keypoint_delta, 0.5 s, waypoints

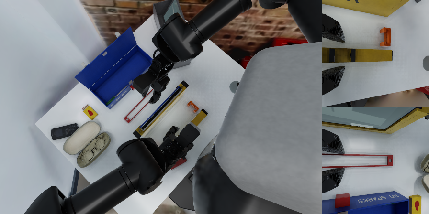R -58 840 201, -31 89 -33, -73 0 69, 29. L 91 821 45, 35 86 37, 72 0 -69, 51. Camera 854, 0 98 19, 100 0 0

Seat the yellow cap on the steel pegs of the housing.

R500500500495500505504500496 L502513499496499503503500496
